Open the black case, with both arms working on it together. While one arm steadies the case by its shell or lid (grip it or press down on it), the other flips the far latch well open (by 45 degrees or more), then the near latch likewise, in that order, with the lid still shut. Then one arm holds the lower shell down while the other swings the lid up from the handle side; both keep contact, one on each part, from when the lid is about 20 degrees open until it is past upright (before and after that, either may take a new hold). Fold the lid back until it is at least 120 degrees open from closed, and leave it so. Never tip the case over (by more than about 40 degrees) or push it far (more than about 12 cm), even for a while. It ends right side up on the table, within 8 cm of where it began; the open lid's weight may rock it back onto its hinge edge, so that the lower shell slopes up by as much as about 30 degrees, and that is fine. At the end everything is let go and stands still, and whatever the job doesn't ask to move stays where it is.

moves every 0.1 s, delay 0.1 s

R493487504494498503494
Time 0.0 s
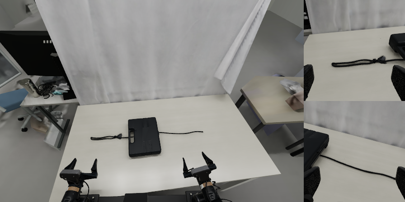C550 R559689316483519597595478521100 L416691310498524597600507500100

R487473509487496507494
R479463517482495509491
R474460523481495510494
R471468527481496508491
R470476528482498507493
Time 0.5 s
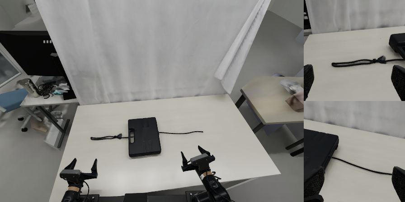C550 R552678321476535590595491529088 L416691310498524597600507500100

R472482526484499505500
R472486527486501503493
R471489528487501501494
R469492528488501501500
R468495528489501500494
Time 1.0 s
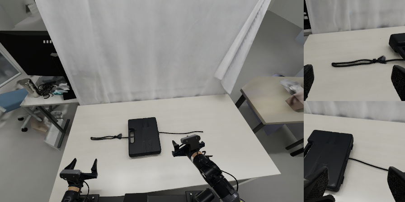C550 R540671331471553580595504531078 L416691310498524597600507500100

R466498527489501500494
R466500526490501500500
R465504525491502500495
R464507524491502499495
R464508522491502498500
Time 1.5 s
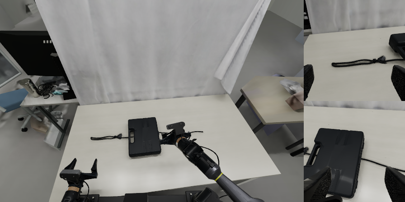C550 R525672341472565571595509529069 L416691310498524597600507500100

R464509520492502498495
R463512519493502498495
R463514518493502498500
R463517516494503497495
R463518514494503497495
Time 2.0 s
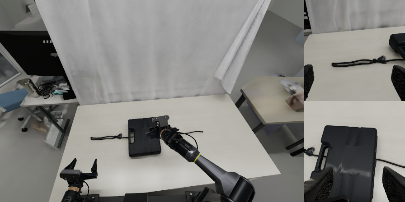C550 R509677348475573563596511525063 L416691310498524597600507500100

R463519513495503497500
R463521511495503497500
R464522509496503496500
R465523508496503496500
R466525506496503496492
